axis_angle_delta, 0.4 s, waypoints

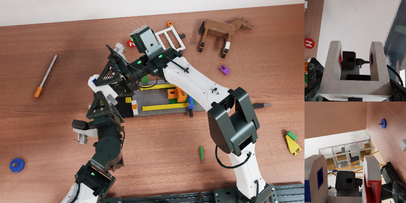R 342 169 218, -40 90 -18, -6 -23 -97, 82. L 301 172 230, 99 12 -9, 6 24 97, 62. Camera 49 61 910, 33 -4 -94, -8 -100 1

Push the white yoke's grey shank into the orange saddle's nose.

right position: -0.3 -0.4 1.1; rotation: -0.65 -0.26 -0.72 1.6; gripper: 7.6
left position: 0.0 0.0 -0.1; rotation: 0.39 0.65 -0.65 0.3; gripper: 4.8
